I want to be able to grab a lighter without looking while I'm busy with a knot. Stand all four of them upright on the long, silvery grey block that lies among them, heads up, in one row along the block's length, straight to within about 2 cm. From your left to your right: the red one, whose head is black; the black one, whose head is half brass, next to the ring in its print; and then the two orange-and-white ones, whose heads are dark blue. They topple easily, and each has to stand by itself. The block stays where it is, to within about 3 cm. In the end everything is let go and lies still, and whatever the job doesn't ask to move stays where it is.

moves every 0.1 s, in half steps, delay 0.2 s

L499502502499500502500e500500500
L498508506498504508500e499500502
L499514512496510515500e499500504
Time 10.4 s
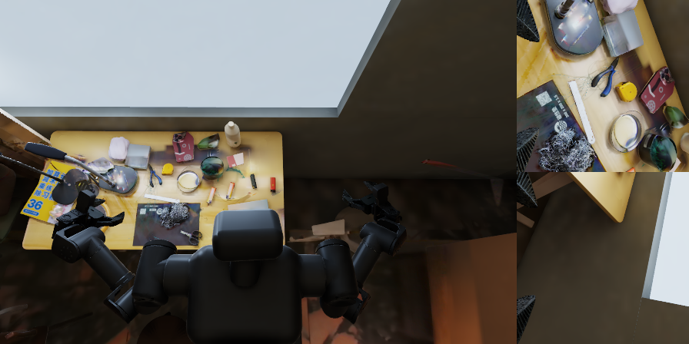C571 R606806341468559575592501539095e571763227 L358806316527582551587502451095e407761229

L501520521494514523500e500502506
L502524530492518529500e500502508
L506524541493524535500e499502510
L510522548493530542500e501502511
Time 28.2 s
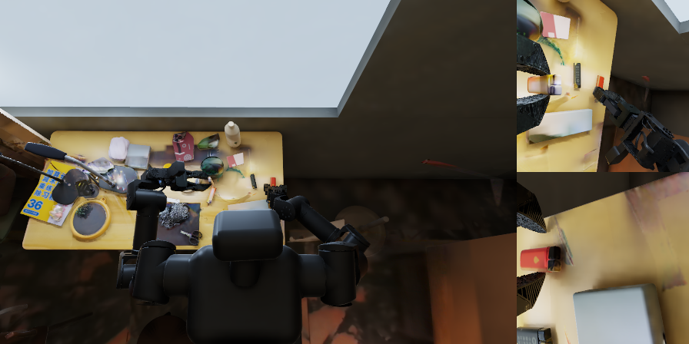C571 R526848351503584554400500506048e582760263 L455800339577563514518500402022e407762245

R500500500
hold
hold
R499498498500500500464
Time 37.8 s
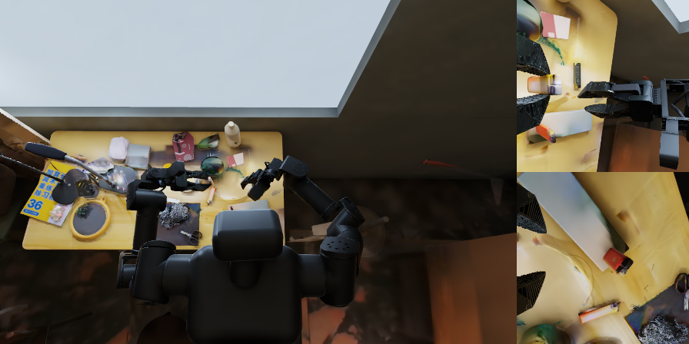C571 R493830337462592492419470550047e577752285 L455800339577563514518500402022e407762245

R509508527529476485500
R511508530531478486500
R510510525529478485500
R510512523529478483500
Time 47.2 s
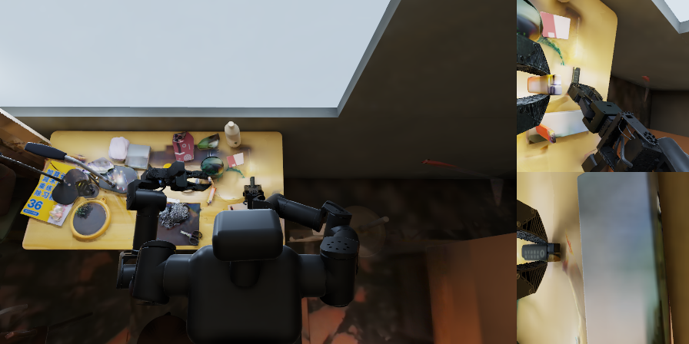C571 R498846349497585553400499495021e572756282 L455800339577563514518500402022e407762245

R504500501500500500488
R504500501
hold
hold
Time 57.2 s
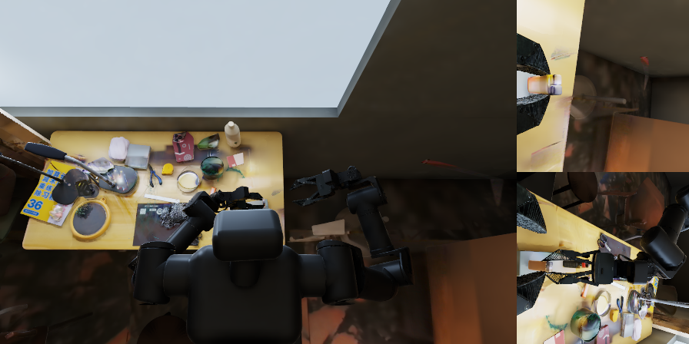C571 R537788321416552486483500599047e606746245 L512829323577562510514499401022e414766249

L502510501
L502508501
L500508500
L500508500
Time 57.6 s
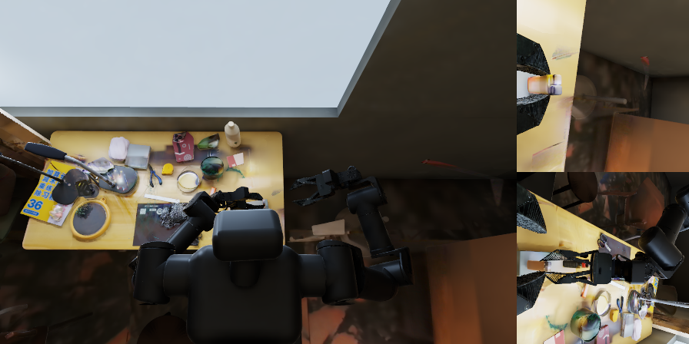C571 R537788321416552486483500599047e606746245 L512831323577562510514499401022e415766249

L500506500
L500506500
L500500500
hold
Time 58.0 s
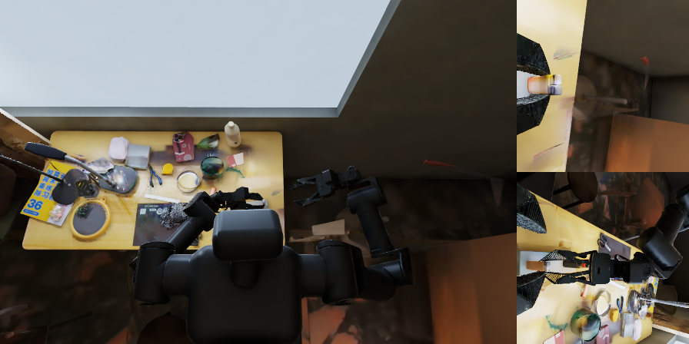C571 R537788321416552486483500599047e606746245 L512831324578562510513500401022e415766249

hold
hold
L500500500500500500527
L500500500500500500527
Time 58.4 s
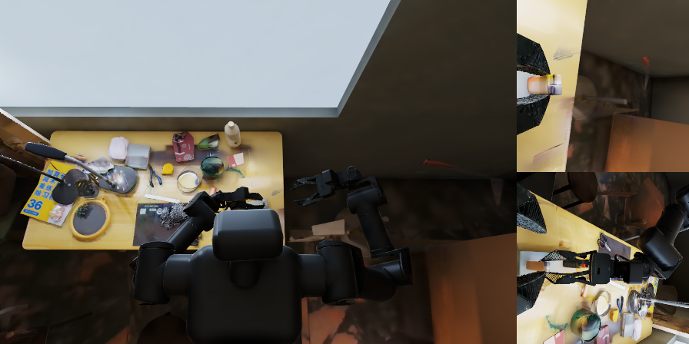C571 R537788321416552486483500599047e606746245 L512831324577562510514500401022e415766249

L492490498500500500522
L484482498500500500509
L456452494
L430426489
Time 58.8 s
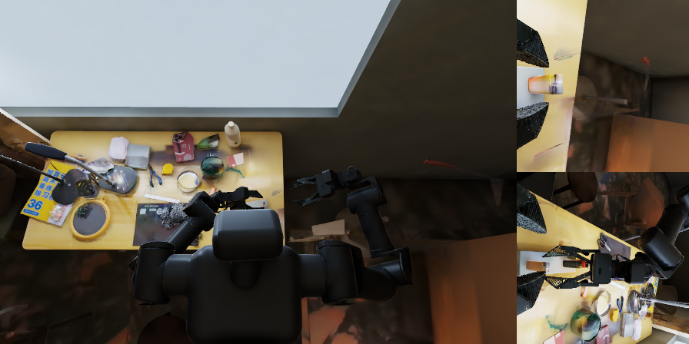C571 R537788321416552486483500599047e606746245 L511829324577563510513500401046e412764248

L417412492
L418412490
L418412490
L416412490
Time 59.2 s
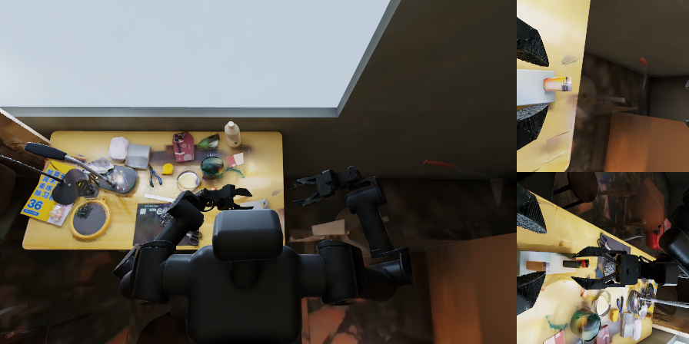C571 R537788321416552486483500599047e606746245 L496813321578562510513499401047e402759243

L450448495
L482486499
L499500496
hold
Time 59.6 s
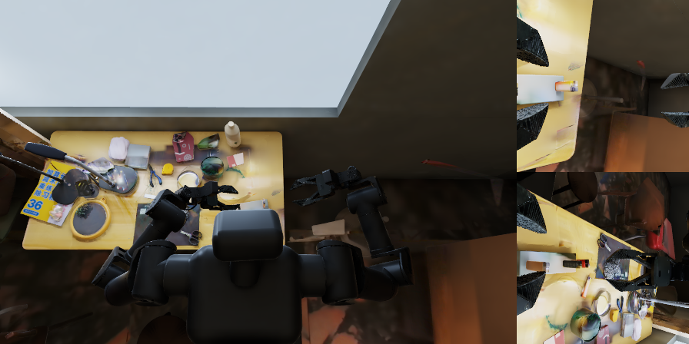C571 R537788321416552486483500599047e606746245 L486802320577563511514500401047e393754240

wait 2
L499502502e500500500
L495508505505502503500e500500500
L489516511510502509500e498498501
L483524516511500513500e497498503
L477530523516502517500e497498503
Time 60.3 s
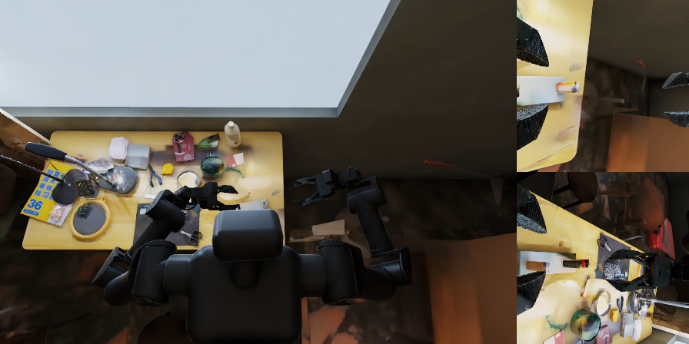C571 R537788321416552486483500599047e606746245 L484803321576564512513504401047e393754240

L471532530521504520500e497498505
L468536533523504523500e495496505
L466536534526506526500e494496507
L463536536528510528500e494496507
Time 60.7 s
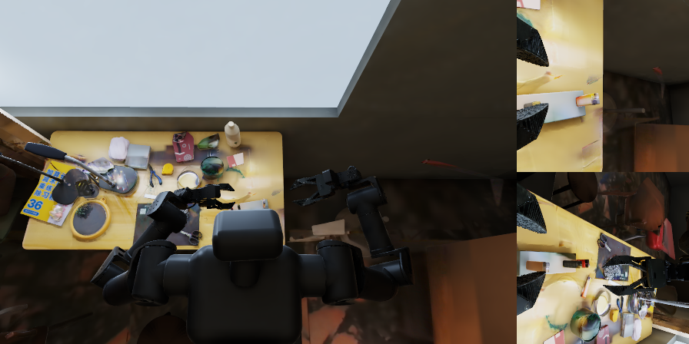C571 R537788321416552486483500599047e606746245 L478810327566572521509520402047e392753240

L461536535531512531500e494496509
L459534537532514534500e492494508
L463532531532518534500e492494508
L464528532534520536500e492494508
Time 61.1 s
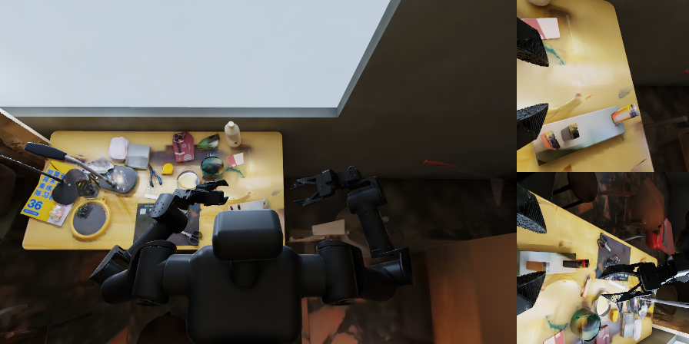C571 R537788321416552486483500599047e606746245 L470817335551579533494542409047e391752242

L467528528533524538500e492494508
L473524524533528538500e492494508
L474524520533530538500e490492506
L478524513531532537500e490492506
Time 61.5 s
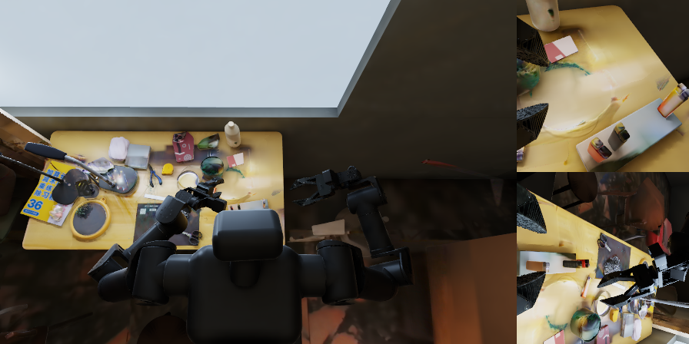C571 R537788321416552486483500599047e606746245 L463821342535581547466558426047e389751243

L481526507529534539500e490492506
L485526502528536541500e492492506
L486528496525538538500e492492506
L488530491523538537500e490492506
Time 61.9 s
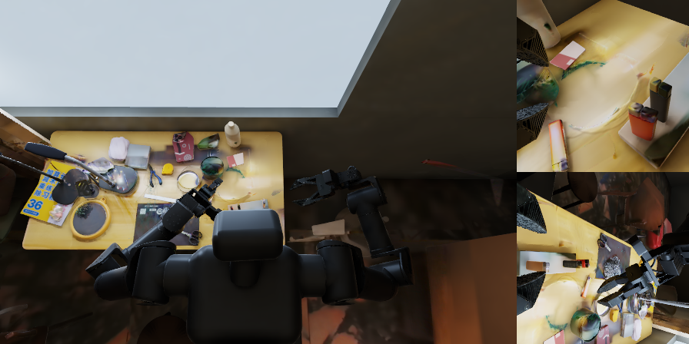C571 R537788321416552486483500599047e606746245 L458826344525578558433557452047e387749244

L484532490521538539500e492492506
L490534483517538538500e492492506
L486534484515536535500e492492506
L484534481514536533500e492492506
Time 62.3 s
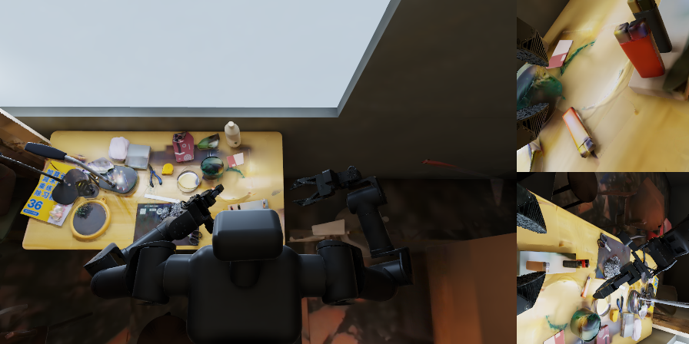C571 R537788321416552486483500599047e606746245 L456831342521574564410540483047e386747245

L482534481512534532500e493492504
L482534481508530531500e495494505
L482532481507526527500e497496505
L483526485506524522500e495496503
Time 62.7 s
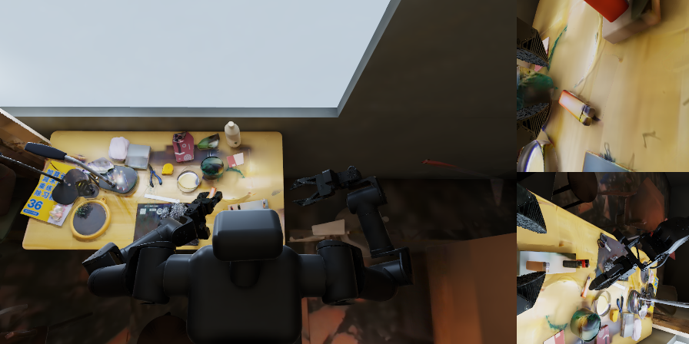C571 R537788321416552486483500599047e606746245 L453838339519573565402518508047e384746246

L483524485505520520500e495496503
L486518490504516516500e497496503
L491516489503512513500e498498501
L493508494502506509500e499500502
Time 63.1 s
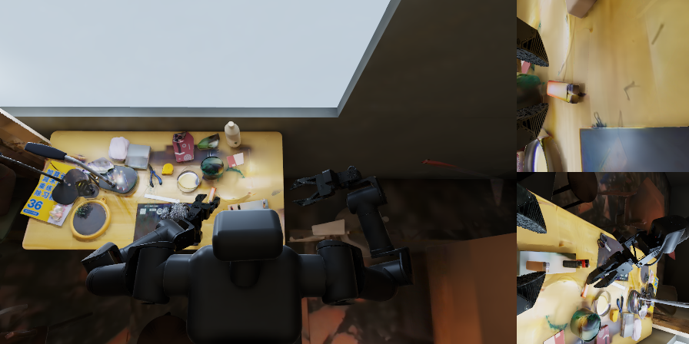C571 R537788321416552486483500599047e606746245 L450842336519573566403504523047e384745247

L497504497e500500500
hold
hold
hold
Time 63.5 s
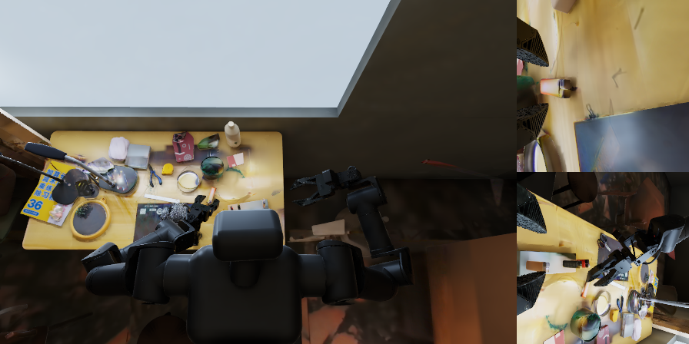C571 R537788321416552486483500599047e606746245 L449843335518573566403500526047e383745247

hold
L498504501500502500500
L496506499
L496506501500504500500
L496506499
L494508498500504500500
L497508497
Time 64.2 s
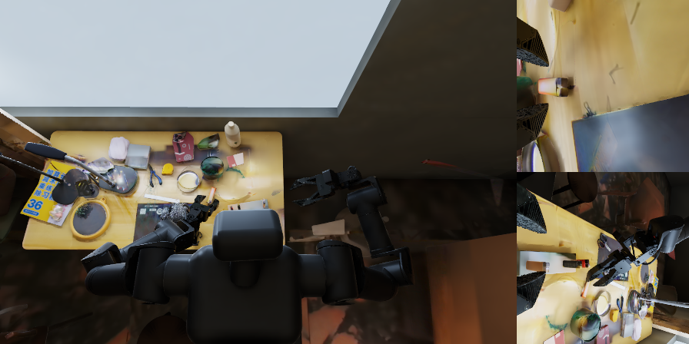C571 R537788321416552486483500599047e606746245 L448844335519573565404500528047e383745247

L497508497
L501508498
L502510499
L502510499
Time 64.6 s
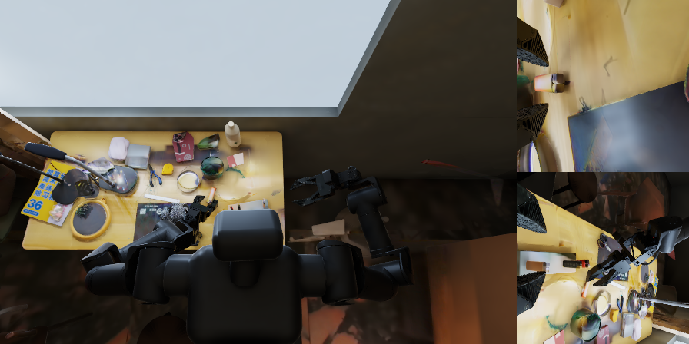C571 R537788321416552486483500599047e606746245 L447845335520573565404500529047e383745247

L502508499
L502506499
L502504499500502500462
L502500501500502500462
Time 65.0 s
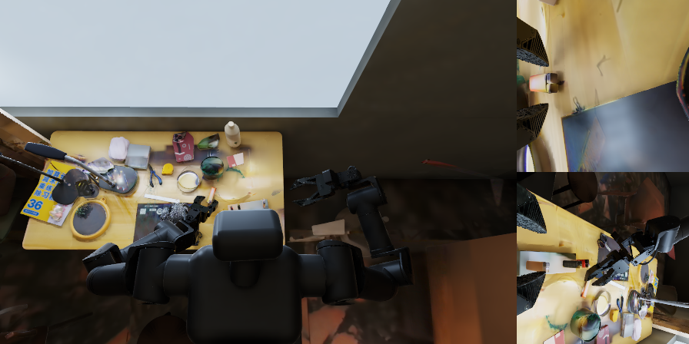C571 R537788321416552486483500599047e606746245 L447847335520573565404500529047e384745247

L502500501500500500471
L502500499500500500488
L502500499500500500489
L502500499500500500489
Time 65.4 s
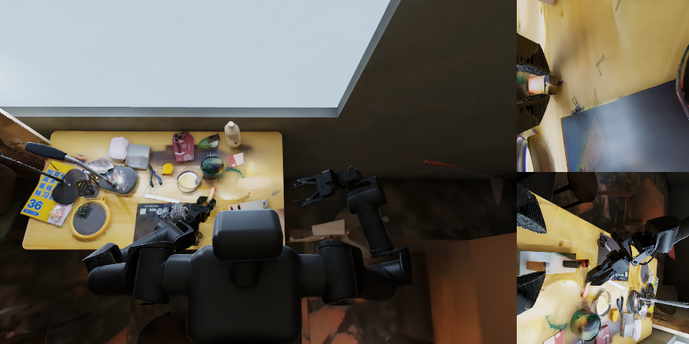C571 R537788321416552486483500599047e606746245 L448847335520573565404500529021e384745247

L509460498493494494490
L517422498489488489490
L530402510486480484490
L542410505480476482490
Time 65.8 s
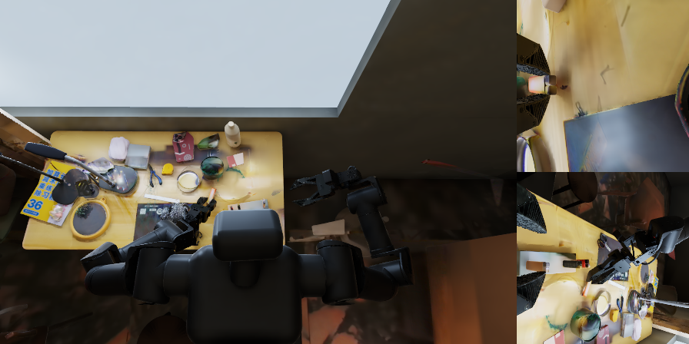C571 R537788321416552486483500599047e606746245 L449840334520576562403505525021e382744247

L556416509480476480490
L559422512481476478490
L566432510481476478490
L565436511480476480490
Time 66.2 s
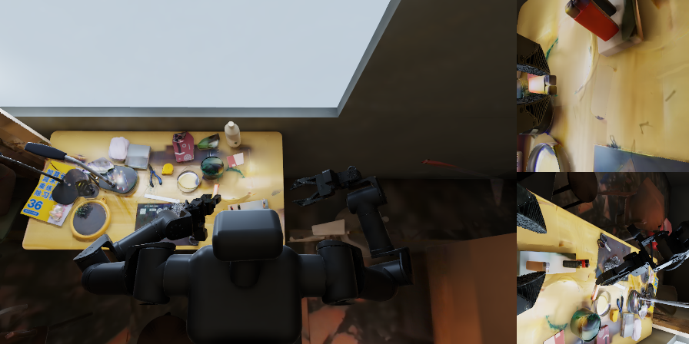C571 R537788321416552486483500599047e606746245 L459825333520583552402521504021e382743250

L566444508479474480490
L564448509480474480490
L562456508481474478490
L560460508479474478490
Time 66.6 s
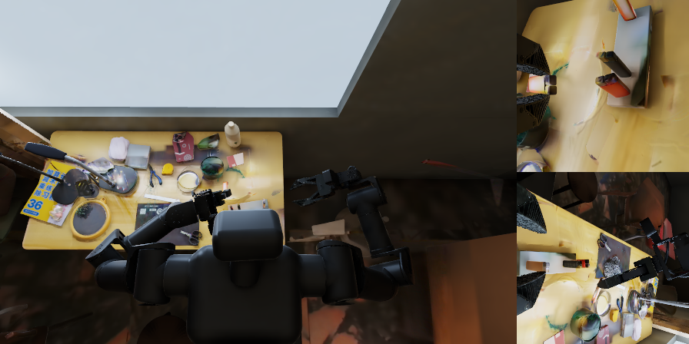C571 R537788321416552486483500599047e606746245 L471815333522588542407532481021e389750254

L538476506485482486490
L517488507494492492490
L505496503497494497490
L503494503497494497490
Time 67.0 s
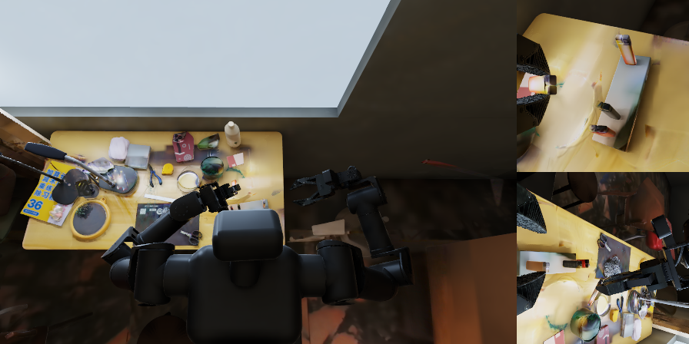C571 R537788321416552486483500599047e606746245 L480810334527589535414540466021e397756256

L506494502495494497490
L505496503495494497490
L507496504497494495490
L505496503495494495490
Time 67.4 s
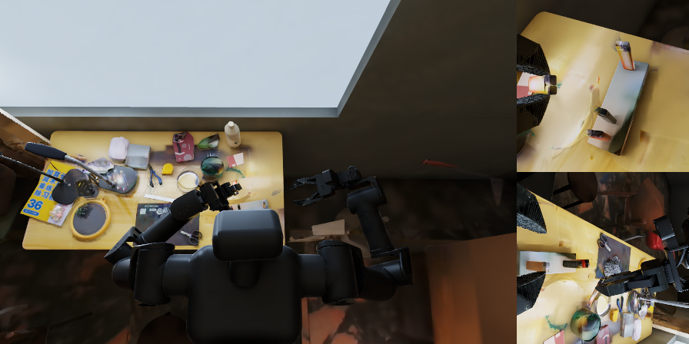C571 R537788321416552486483500599047e606746245 L481809334528590534417540462021e398757256

L506496500495494497490
L506496502495494497490
L506496502
L499498504
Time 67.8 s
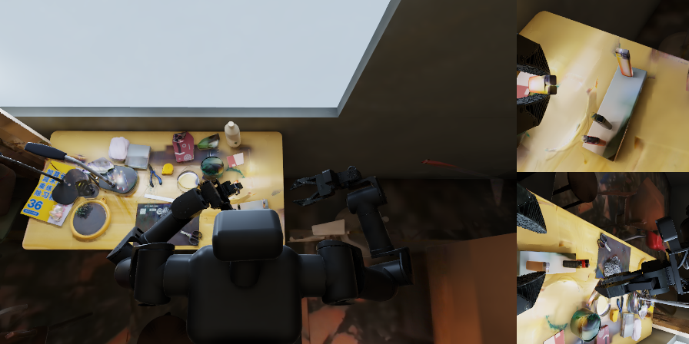C571 R537788321416552486483500599047e606746245 L483808333530590532419541458021e400758256

L497498503
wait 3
L506502500495494495490e505504495
L526510495483480479490e521514485
L549522486467464460490e541526470
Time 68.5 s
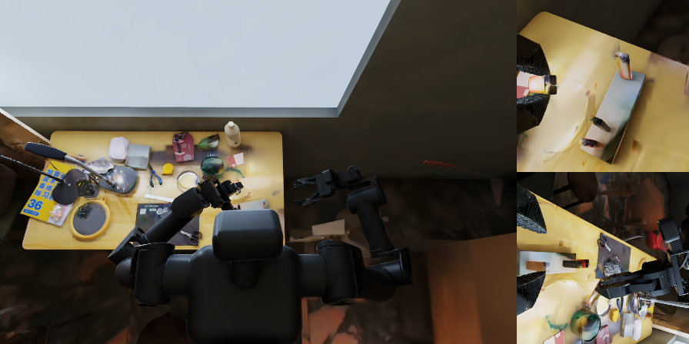C571 R537788321416552486483500599047e606746245 L483808334531590531421542455021e402759255

L561534481452448448490e558534456
L560546477441436443490e571534445
L555556471434430445490e577532438
L545564464431430450490e575524437
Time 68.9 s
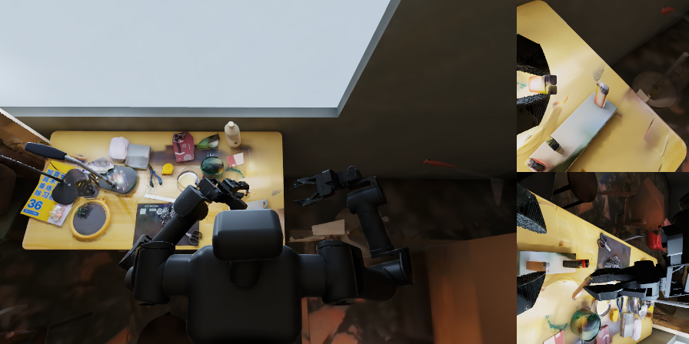C571 R537788321416552486483500599047e606746245 L495813331553583518460544420021e411764248

L534564457435438457490e568516442
L524558459446452471490e554508453
L515540469465470482490e536504468
L506516485488488492490e514500485
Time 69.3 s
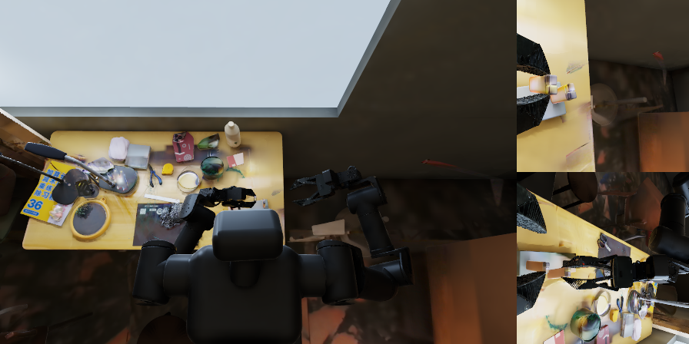C571 R537788321416552486483500599047e606746245 L503825324571570511509506401021e424768239

L499506496
hold
hold
hold
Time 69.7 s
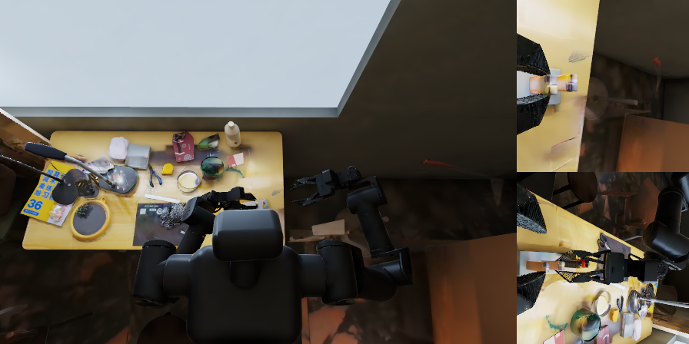C571 R537788321416552486483500599047e606746245 L504827322573568511514500401021e427768236

L500504500
L500508500
L500510500
L500506500e471496517
L500506500e464494519
L498508499
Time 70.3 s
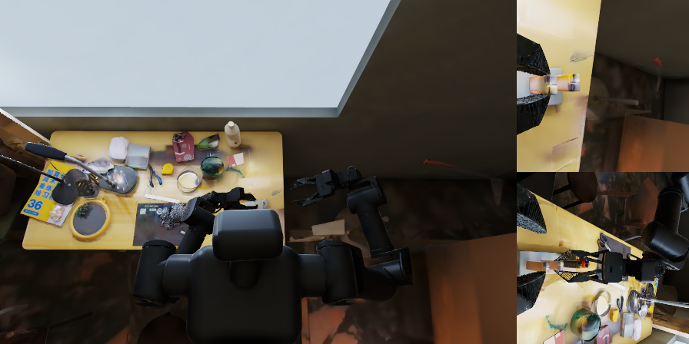C571 R537788321416552486483500599047e606746245 L504828322573567511515500401021e426768236

L502506499
L502506501
L502506501e484498514
L502508501e479496515
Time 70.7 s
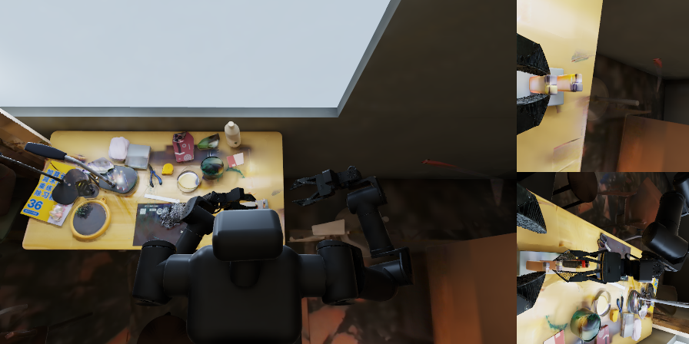C571 R537788321416552486483500599047e606746245 L504830322573568511515500401021e422767238

L498508499
L498510499
L500500500
L500500500500500500490
